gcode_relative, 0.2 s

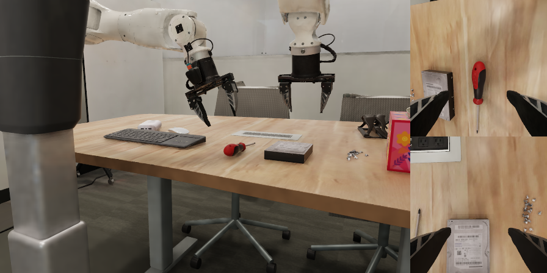R 453 -477 125, 26 -2 -97, -7 -100 0, 82. L 335 -269 107, -3 -37 -93, 5 93 -37, 81. Camera -467 -572 205, 90 39 -18, 40 -92 0

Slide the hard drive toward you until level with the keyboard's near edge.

T1 G91 G1 X0.0 Y0.0 Z0.0 A0.0 B0.0 C0.0 S82.4
T2 G91 G1 X0.0 Y0.5 Z2.1 A-0.3 B0.0 C-0.1 S82.3
